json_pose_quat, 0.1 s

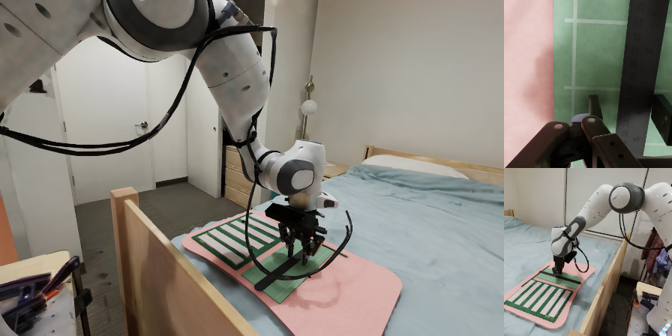R 651 -94 43, 1 -2 -100, -15 99 -2, 44. Camera 156 -421 458, 64 72 -26, 76 -65 7
{"arm": {"position": [0.651, -0.094, 0.043], "rotation": [0.006, -0.077, 0.997, -0.011], "gripper": 0.044}}

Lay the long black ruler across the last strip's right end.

{"arm": {"position": [0.642, -0.086, 0.038], "rotation": [0.002, -0.054, 0.999, -0.003]}}
